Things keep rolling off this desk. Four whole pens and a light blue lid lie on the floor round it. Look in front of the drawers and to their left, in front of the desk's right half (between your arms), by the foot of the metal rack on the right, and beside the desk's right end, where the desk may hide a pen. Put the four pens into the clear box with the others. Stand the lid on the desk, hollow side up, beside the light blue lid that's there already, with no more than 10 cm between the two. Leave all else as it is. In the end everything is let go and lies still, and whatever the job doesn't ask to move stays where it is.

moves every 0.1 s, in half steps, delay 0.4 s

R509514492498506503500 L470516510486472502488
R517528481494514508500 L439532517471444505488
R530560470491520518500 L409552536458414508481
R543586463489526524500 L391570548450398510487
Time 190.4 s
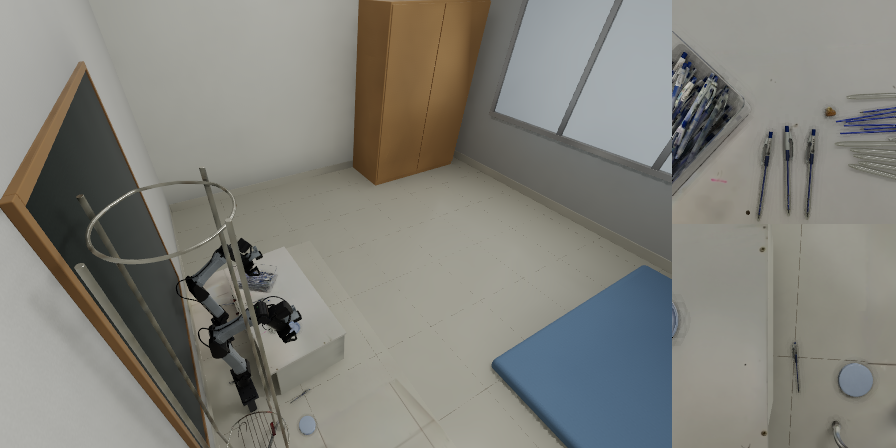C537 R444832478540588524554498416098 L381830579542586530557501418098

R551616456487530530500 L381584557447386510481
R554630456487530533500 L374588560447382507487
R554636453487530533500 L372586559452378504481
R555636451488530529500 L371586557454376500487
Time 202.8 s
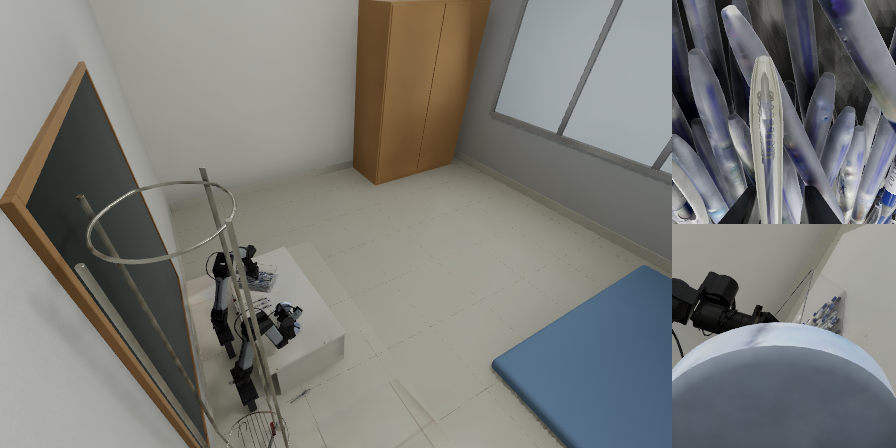C537 R421872545469502595552584515090 L362900626526596495496506600018

R496472509509496492500 L625336415518580436500
R498478506508498493500 L632360399515588431500
R499484502505498496500 L633392385509590429505
R499490502 L631404381507590425505
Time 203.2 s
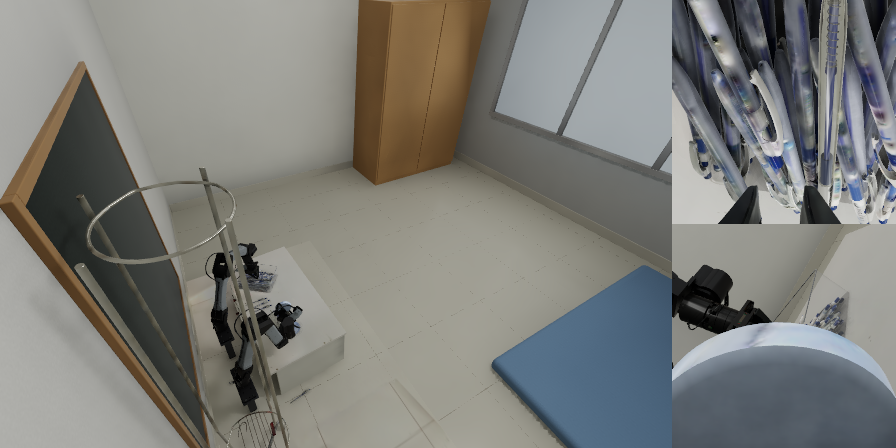C537 R421870546468501595553583516090 L370887619533594488514508599018

R499496502 L631408381507588418506
R500498500 L628410381508584413500
L627416380506578409500
L625422379502574408500
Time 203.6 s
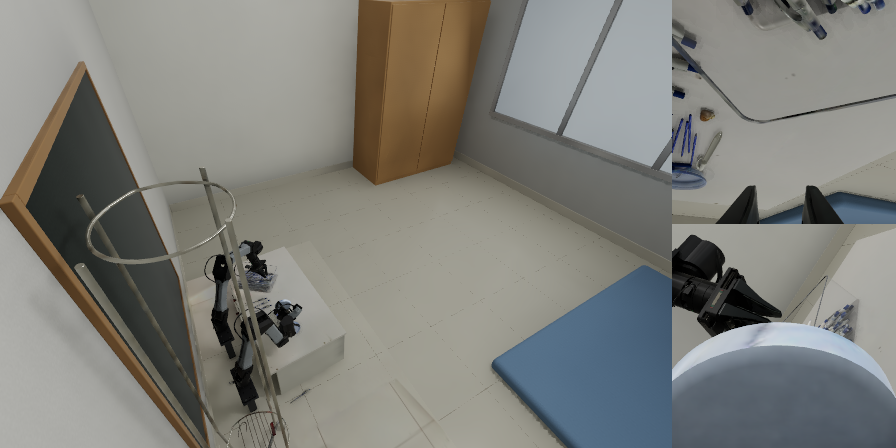C537 R421868546467499594554582520090 L392873602552579468560493580023

L615434379495566414505
L607440380493558420505
L585454389490546437500
L569462399488538453500
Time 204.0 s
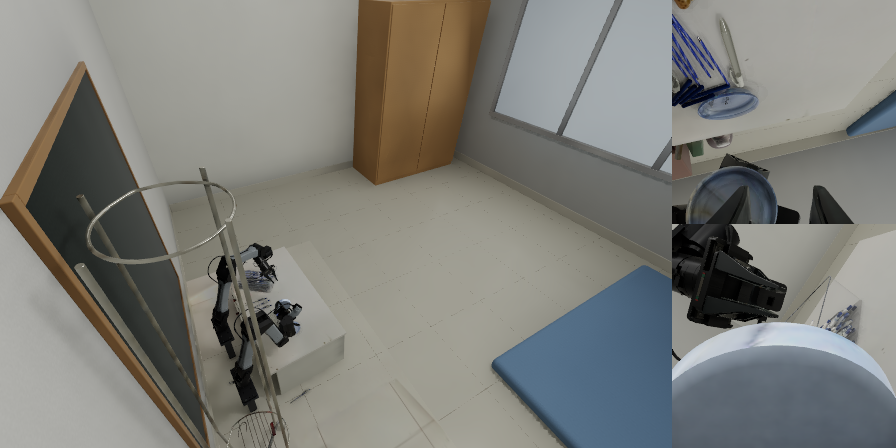C537 R420868546467499594554581520090 L409867585559562448579469552025

L547470425489524469500
L532474449489516479500
L518470473493506482500
L511468488494502485500
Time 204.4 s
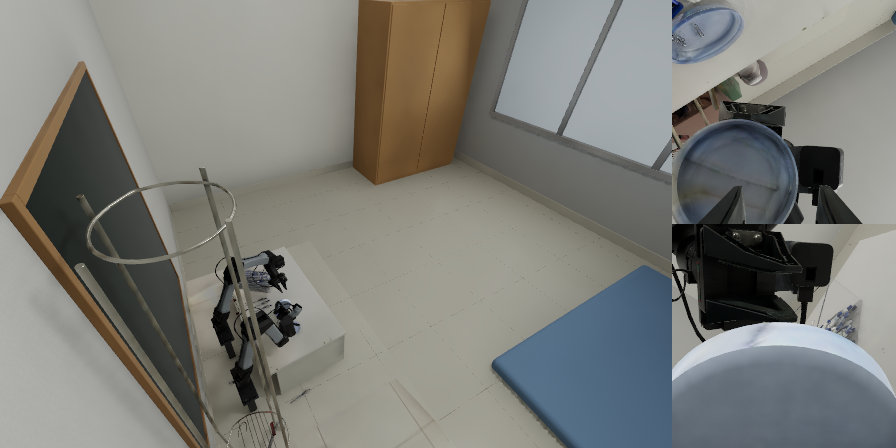C537 R420868546467499594554581520090 L423866565554543428581449530029

L508466496495498486500
L507466500496498489500
L507466500496496489500
L507466500496498489500
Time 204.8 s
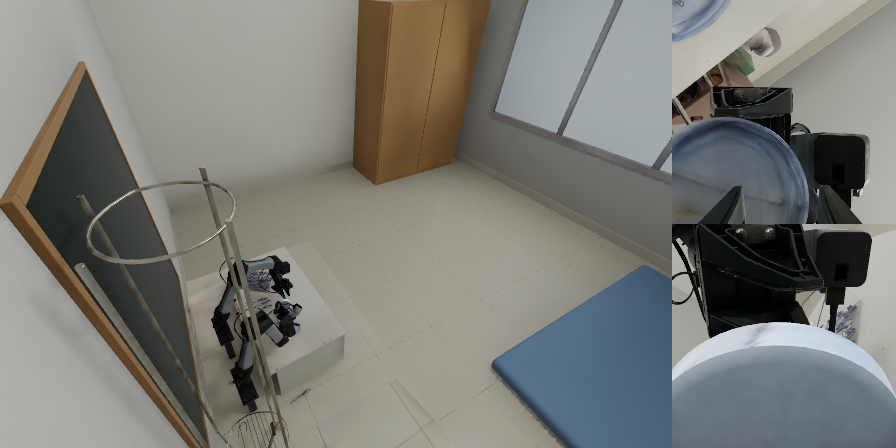C537 R420868546467499594554581520090 L426867558549539422581447524029

L507470500496498489500
L506474499498498493500
L501482498
L498490499
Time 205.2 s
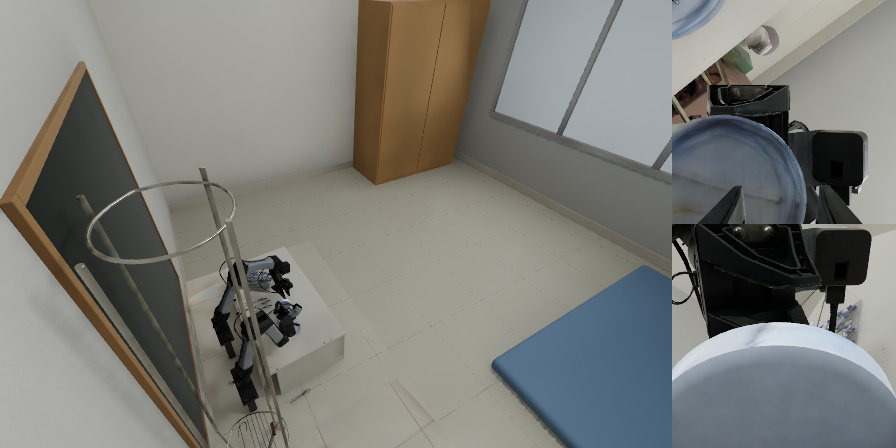C537 R420868546467499594554581520090 L426866558550537422580446525029

L498492499
L498492499
L498492499
L499492502
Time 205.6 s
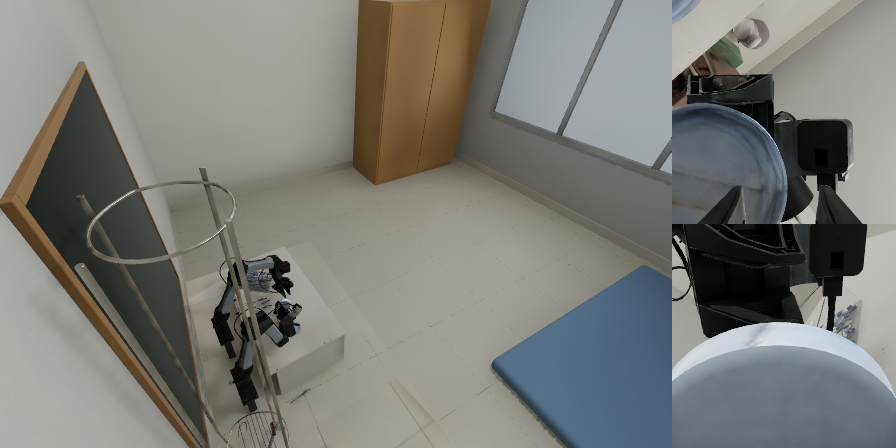C537 R420868546467499594554581520090 L427864558551535422578444527029

L498494499
hold
hold
hold
L499506502
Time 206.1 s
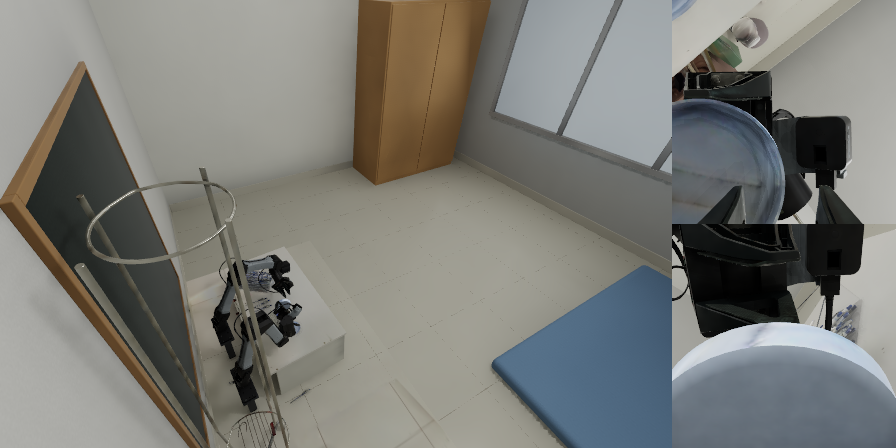C537 R420868546467499594554582520090 L427863558552535422578443527029

L499506502
L500506500
L500506500
L500506500
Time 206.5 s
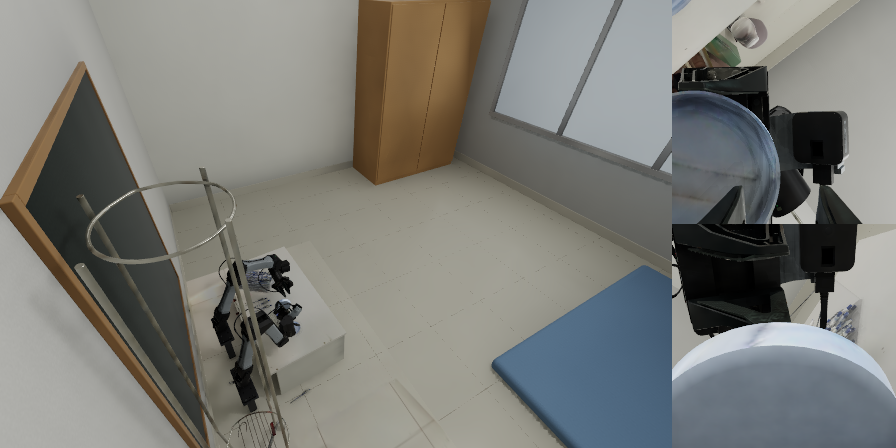C537 R420868547467499594554582520090 L427862558552535422578443527029

L500504500
L500504500
L525508497505496494500
L552510494508494489500
L541508469506496492500
L526496442501500496500
L504492442497502500500
L497488455497502500500
L500492480
L502496491
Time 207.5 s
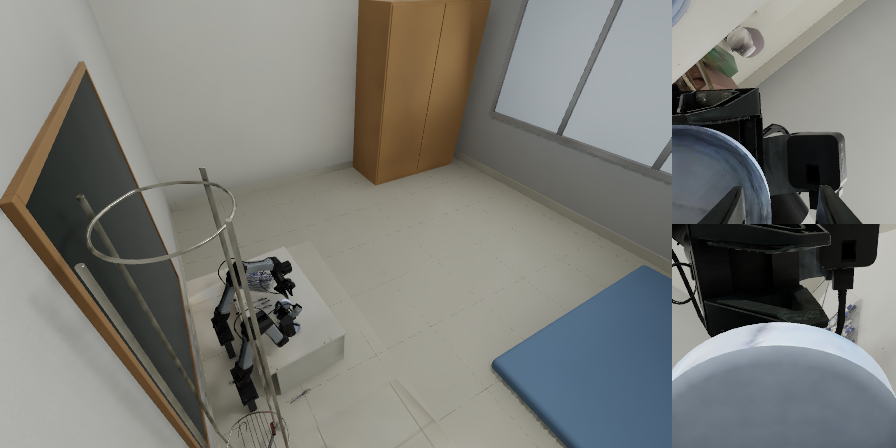C537 R420868546467499594554582520090 L431865554553536423578443526029

L505498496
L504496495
L504496495
L502496497
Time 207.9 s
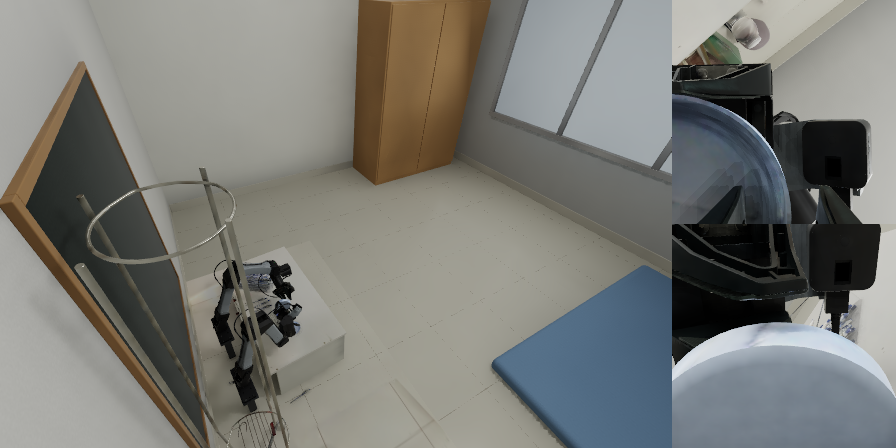C537 R420868546467499594554582520090 L430864548552536422578444526029

L501496496
L501496496
L500496497
L501496498
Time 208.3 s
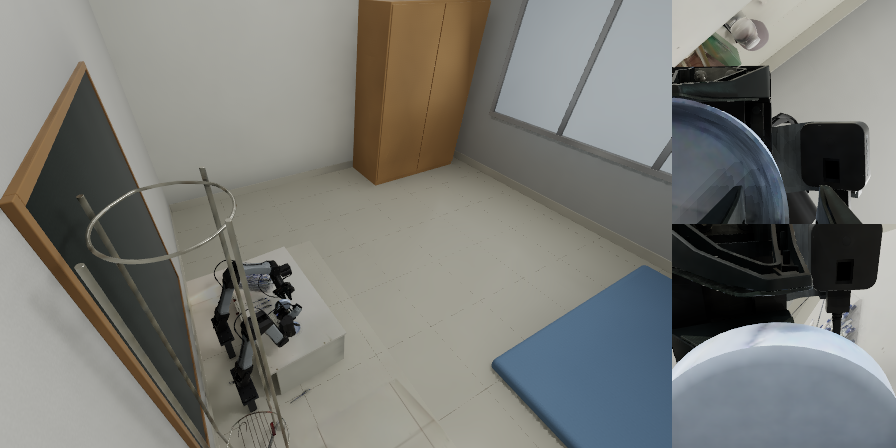C537 R420868546467499594554582520090 L430864548552536422578444526029

hold
hold
L500498500500500500470
L500498500500500500470
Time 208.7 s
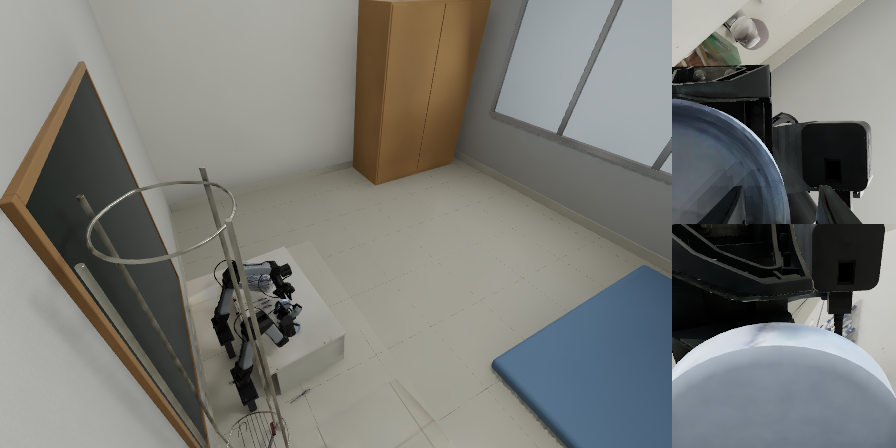C537 R420868546467499594554582520090 L430864548552535422578443526029

L500498500500500500488
hold
hold
hold
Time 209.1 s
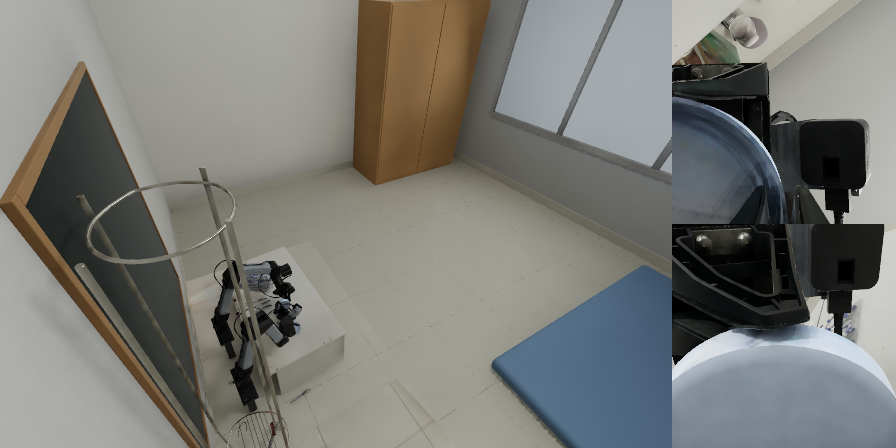C537 R420868546467499594554582520090 L430864548552535422578443527005

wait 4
R497500500500500500514
R499500502500500500509
R497500500500500500507
hold
hold
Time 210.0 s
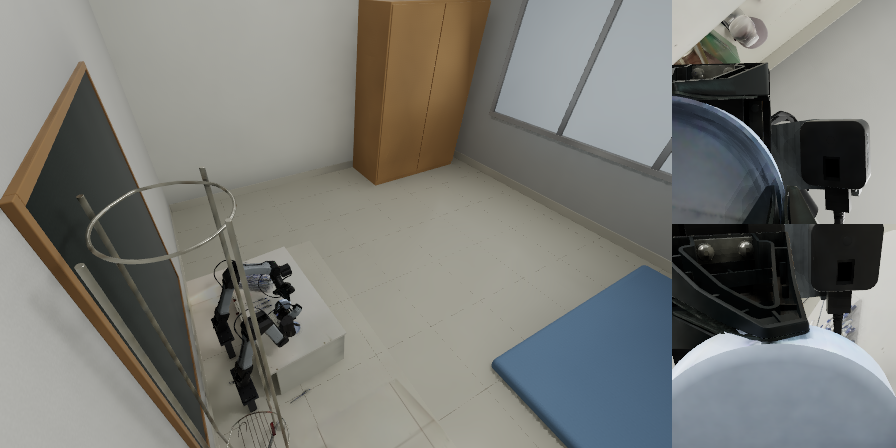C537 R421868546467499594554582520092 L430863548552535422578443527005

hold
R517514478496506495500 L500506507506502499496
R535524454494510488500 L499512514511502496496
R566538420491526486500 L502522504527512488496
R594548396489542484500 L505534494543520483496
R611564374484556485500 L507546478563534470496
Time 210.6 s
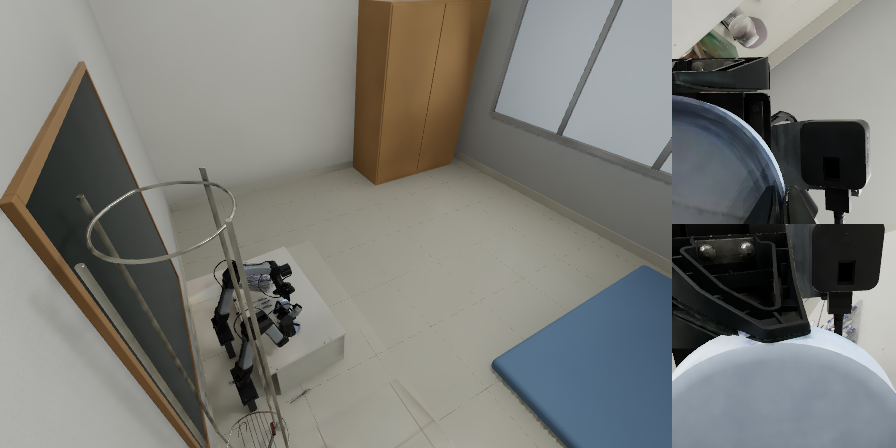C537 R420868546467499594555581520098 L430863548552535422578443526004

R617570363481564485500 L509552464580548461496
R615574356477568485495 L512550451591562446496
R613580352471572485495 L511550446596570440496
R604590348464570488491 L511552443597578436496
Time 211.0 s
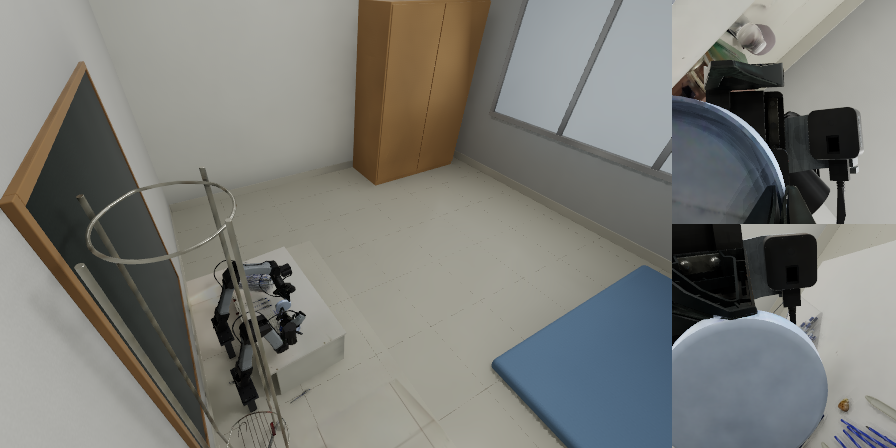C537 R433873531485505599562578505098 L431865546549541423575435513004

R598598346459570491491 L511556443598580434496
R582612343450566497491 L512560444597584433496
R567624343443562502491 L516560447595586432496
R541648350434550507491 L522556451593590430496
